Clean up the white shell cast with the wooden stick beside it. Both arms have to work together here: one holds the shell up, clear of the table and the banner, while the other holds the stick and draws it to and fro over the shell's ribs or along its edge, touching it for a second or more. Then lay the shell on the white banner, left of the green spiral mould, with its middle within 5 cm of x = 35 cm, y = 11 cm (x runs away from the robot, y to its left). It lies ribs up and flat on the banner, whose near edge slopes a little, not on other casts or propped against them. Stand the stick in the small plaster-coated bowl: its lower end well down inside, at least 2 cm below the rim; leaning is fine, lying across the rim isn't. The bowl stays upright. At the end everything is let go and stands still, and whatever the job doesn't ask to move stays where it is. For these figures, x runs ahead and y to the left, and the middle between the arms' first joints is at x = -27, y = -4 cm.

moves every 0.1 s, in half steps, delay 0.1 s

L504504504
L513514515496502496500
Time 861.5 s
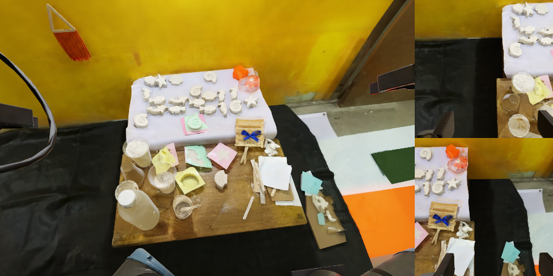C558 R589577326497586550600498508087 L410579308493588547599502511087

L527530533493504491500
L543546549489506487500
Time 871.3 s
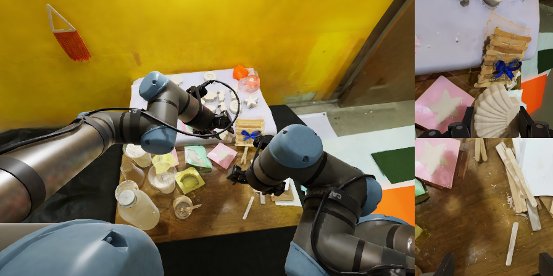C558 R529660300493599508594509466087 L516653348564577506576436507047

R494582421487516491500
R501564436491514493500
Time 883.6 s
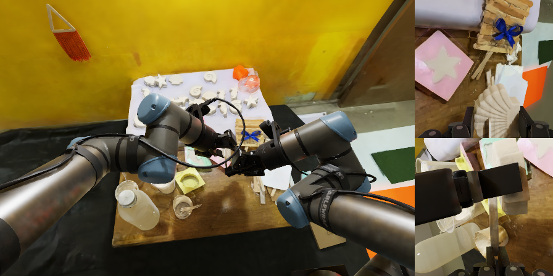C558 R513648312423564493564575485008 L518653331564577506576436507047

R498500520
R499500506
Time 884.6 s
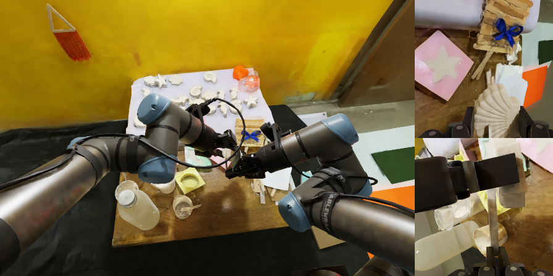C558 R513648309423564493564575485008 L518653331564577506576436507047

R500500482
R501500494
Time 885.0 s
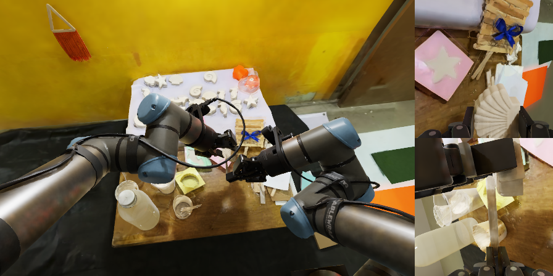C558 R514648307423564493564575485008 L518653331564577506576436507047

R498500518
R498500518
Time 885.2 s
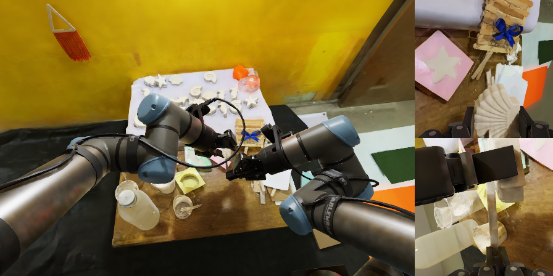C558 R513648309423564493564575485008 L518653331564577506576436507047

R498498518
R498500518
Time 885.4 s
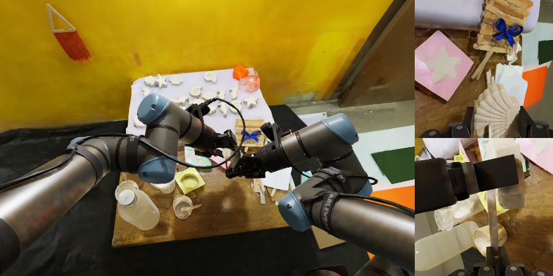C558 R513648310423564493564575485008 L518653331564577506576436507047

R498500518
R498500518
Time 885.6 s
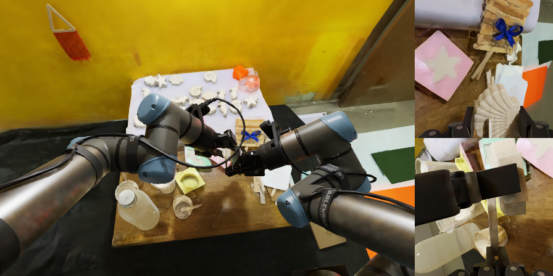C558 R513648312423564493564575485008 L518653331564577506576436507047

R498500520
R499500506
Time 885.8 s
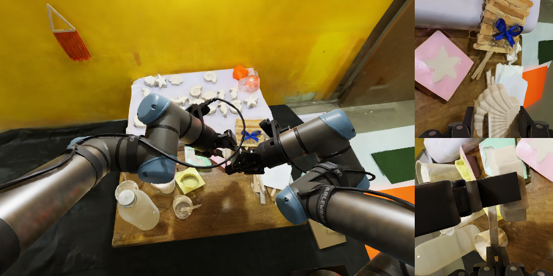C558 R513648313423564493564575485008 L518653331564577506576436507047

R501500494
R502498482
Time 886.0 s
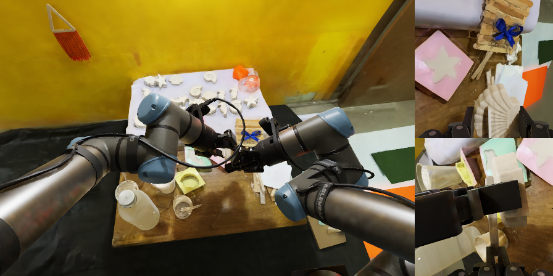C558 R513648314423564493564575485008 L518653331564577506576436507047

R502498482
R500498482
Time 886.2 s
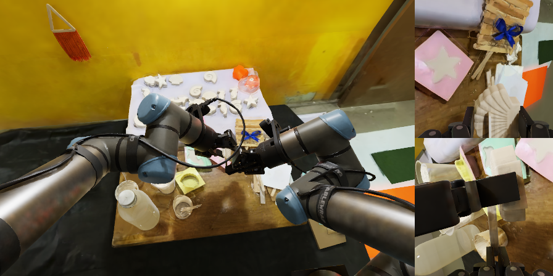C558 R513648312423564493564575485008 L518653331564577506576436507047

R500500484
R500498484
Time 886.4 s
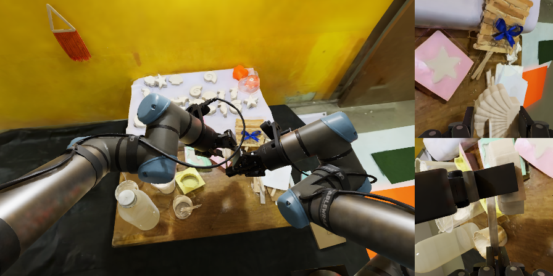C558 R513648311423564493564575485008 L518653331564577506576436507047

R502498482
R502498482
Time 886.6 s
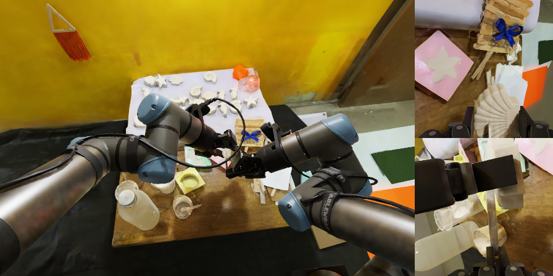C558 R514648309423564493564575485008 L518653331564577506576436507047

R502500484
R499500488
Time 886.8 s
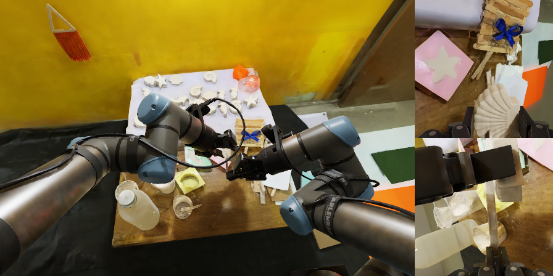C558 R514648308423564493564575485008 L518653331564577506576436507047

R495494487
R491488485
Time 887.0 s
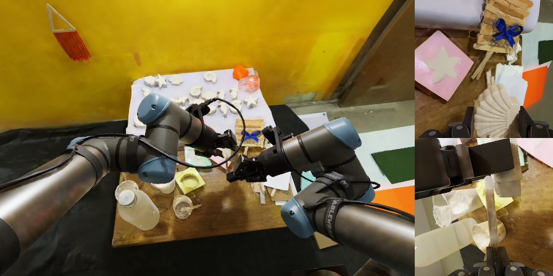C558 R514648307423564493564575485008 L518653331564577506576436507047

R493488487
R495494489
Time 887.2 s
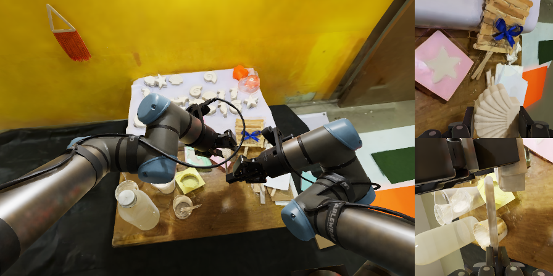C558 R513647305423564493564575485008 L518653331564577506576436507047

R497496494
R497496494
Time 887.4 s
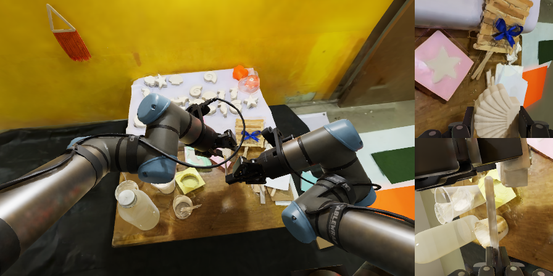C558 R513647305423564493564575485008 L518653331564577506576436507047

R499496494
R499498494
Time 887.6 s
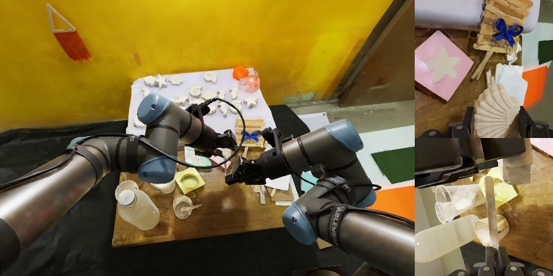C558 R513646304423564493564575485008 L518653331564577506576436507047

R497496494
R496496496
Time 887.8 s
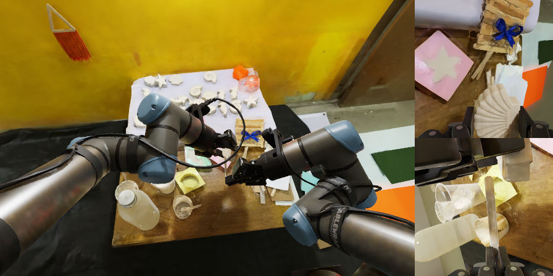C558 R512646304423564493564575485008 L518653331564577506576436507047

R498496496
R498498496
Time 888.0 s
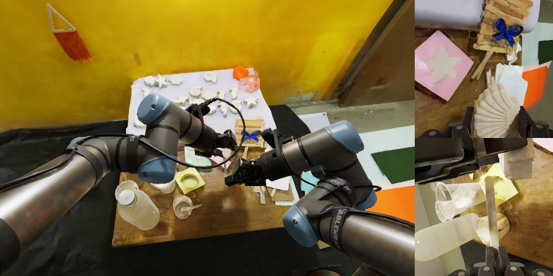C558 R512646303423564493564575485008 L518653331564577506576436507047

R499496494
R497498494
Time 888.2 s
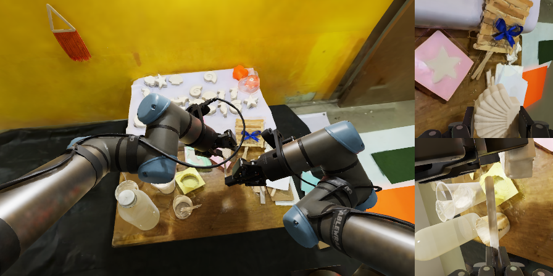C558 R512646303423564493564575485008 L518653331564577506576436507047

R497496494
R496498496
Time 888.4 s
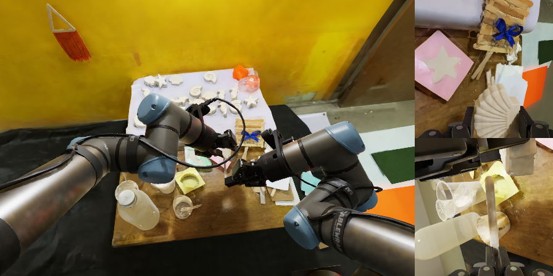C558 R512645302423564493564575485008 L518653331564577506576436507047

hold
hold
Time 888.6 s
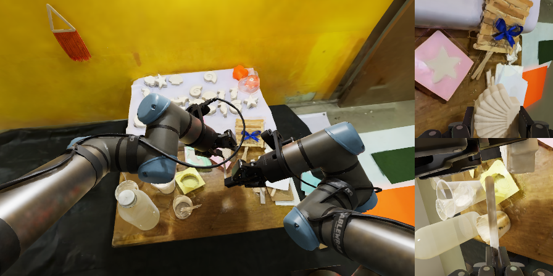C558 R512645302423564493564575485008 L518653331564577506576436507047

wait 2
L489506513500498504490
L457518544500498516490
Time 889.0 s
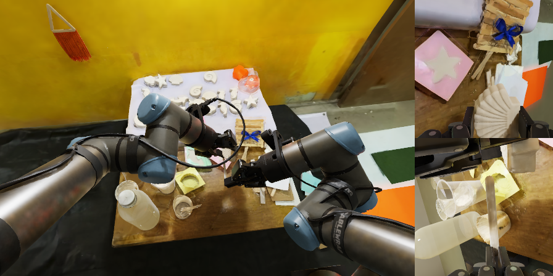C558 R512645302423564493564575485008 L518653331564577506576436507047

L410534589501496534490
L363546625499498550490
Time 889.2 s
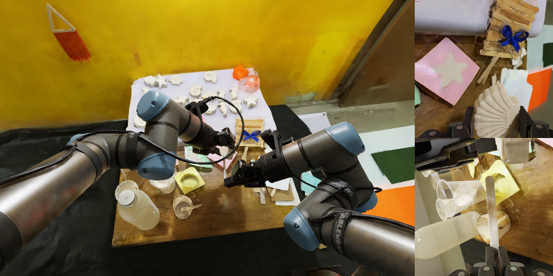C558 R512645302423564493564575485008 L513655335559580506580440508047

L327548643496498560490
L304542643493500564490
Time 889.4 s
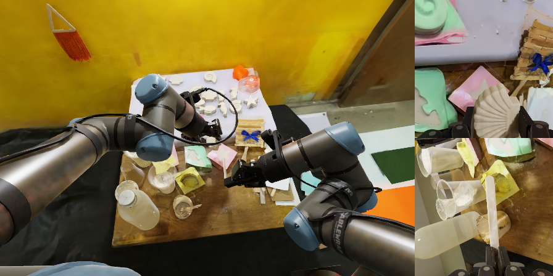C558 R512645302423564493564575485008 L501659347546589507588454508047

L298530632491500563490
L310518611490500557490
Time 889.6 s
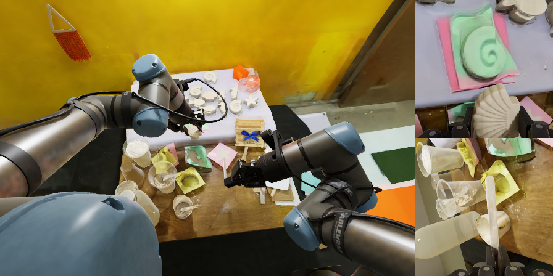C558 R512645302423564493564575485008 L483662360527596505596473509047

L341508582491500547490
L396504550493500529490
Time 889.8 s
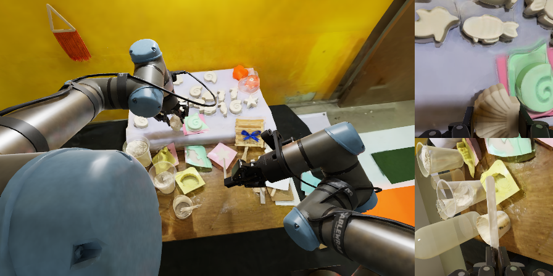C558 R512645302423564493564575485008 L466663370510600502599490510047

L452504521497502514490
L487504507
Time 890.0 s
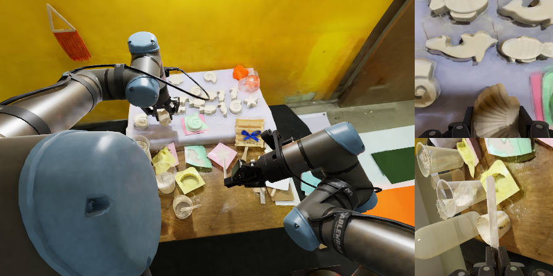C558 R512645302423564493564575485008 L458663374501600500600499510047

L498504500
hold
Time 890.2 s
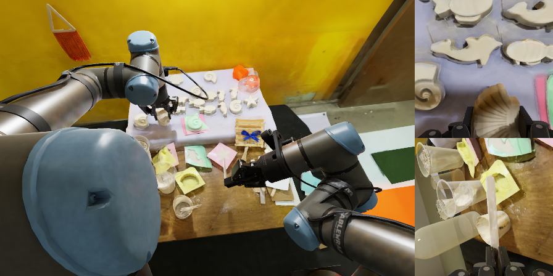C558 R512645302423564493564575485008 L457663374500600500600500509047

L500504500
hold
hold
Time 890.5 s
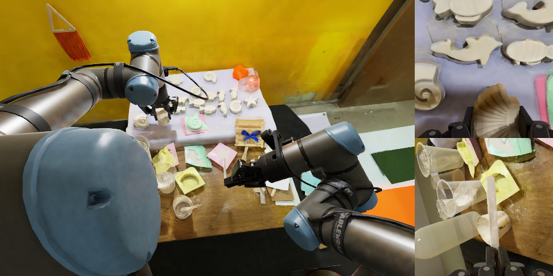C558 R512645302423564493564575485008 L457663374500600500600500509047

hold
hold
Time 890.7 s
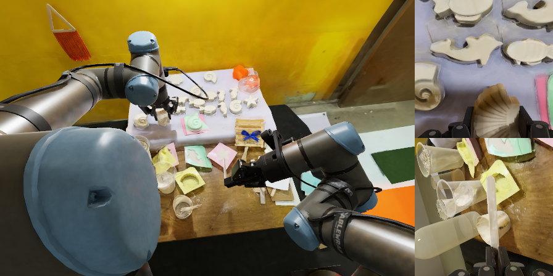C558 R512645302423564493564575485008 L457664374500600500600500509047

hold
R500500500498500498500
R498502500498502498500
R494506501496506498500
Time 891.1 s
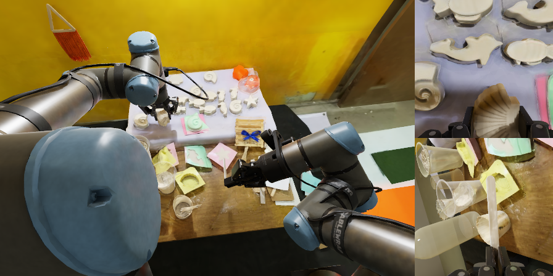C558 R512645302424564493565575485008 L457664374500600500600500509047

R490510501494510495500
R488514501491512493500
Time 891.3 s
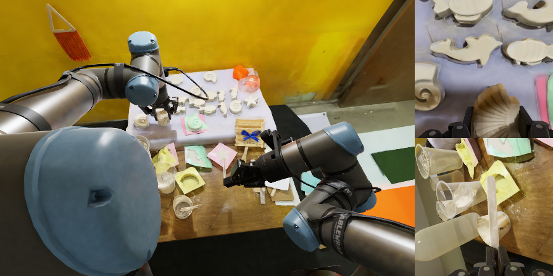C558 R511645302424565494565574483008 L457664374500600500600500509047

R484516498489514491500
R482516500487518493500
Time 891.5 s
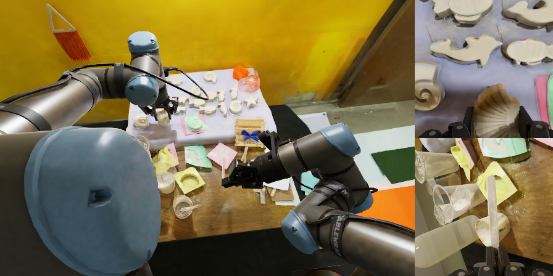C558 R510646302425566495566572478008 L457664374500600500600500509047

R478518500485520492500
R476518502485524492500
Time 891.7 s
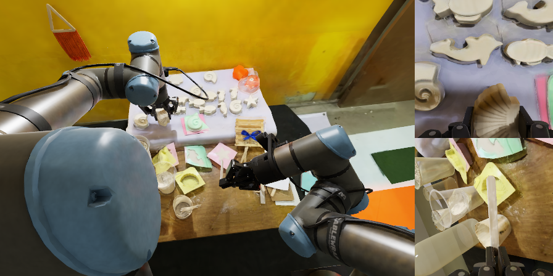C558 R508648302427568496566570472008 L457664374500600500600500509047

R472520501483526490500
R470520501483528492500
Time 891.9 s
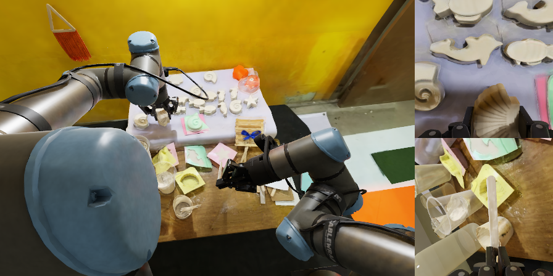C558 R506649303428569499565567464008 L457664374500600500600500509047

R468518501483530494500
R466514501482532496500
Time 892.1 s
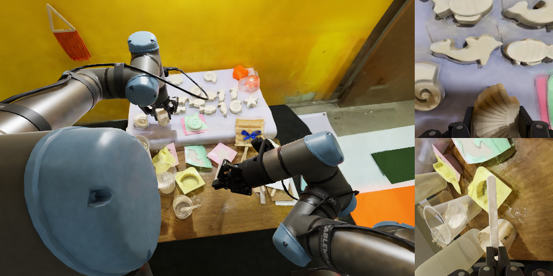C558 R502651303430571502562563452008 L457664374500600500600500509047

R464512500480536496500
R462512500480538498500
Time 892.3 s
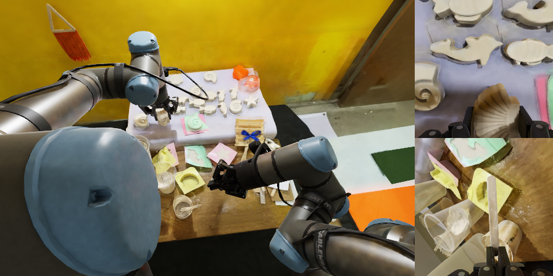C558 R500652303430572505558560445008 L457664374500600500600500509047

R460510498480538500500
R460506496479538504500
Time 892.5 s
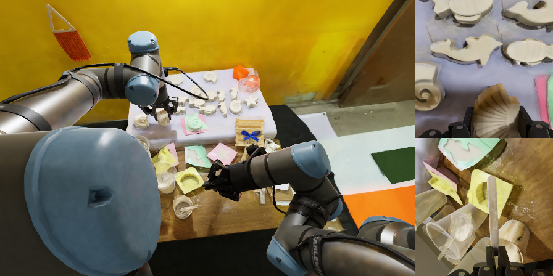C558 R495653303432572510549555432008 L457664374500600500600500509047

R460502496479540506500
R458500494479540508500
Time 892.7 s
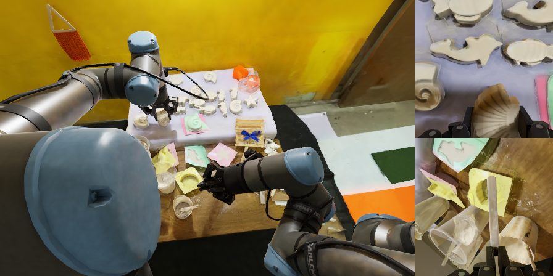C558 R492653303432572512542552426008 L457664374500600500600500509047

R459498492479540510500
R459496492479540512500
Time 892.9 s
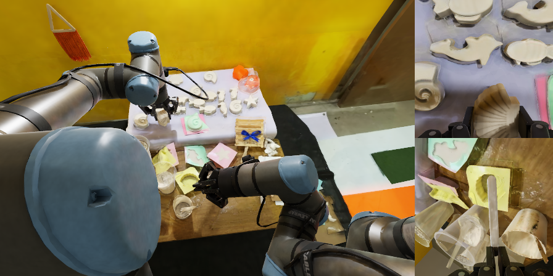C558 R488652302431571516530548418008 L457664374500600500600500509047

R461492490478540514500
R461490488478538516500
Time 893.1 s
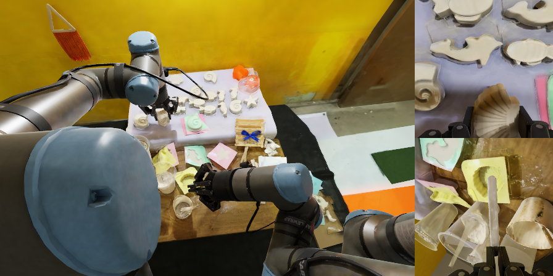C558 R485652301431569520518544412008 L457664374500600500600500509047

R463488486478536518500
R463488486476536520500
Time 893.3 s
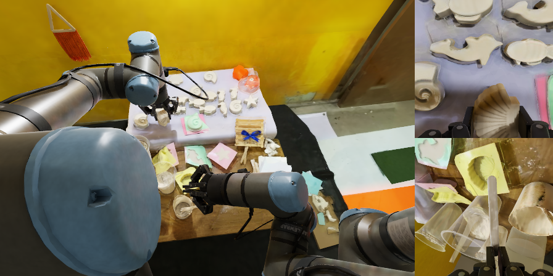C558 R481650300430567524505538408008 L457664374500600500600500509047

R467486487476534520500
R469486485478530520500
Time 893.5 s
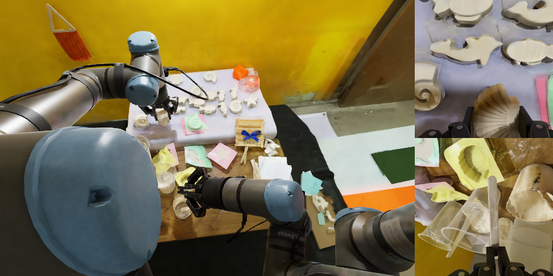C558 R477649299428563528489529405008 L457664374500600500600500509047

R474486483480528520500
R474486483480526520500
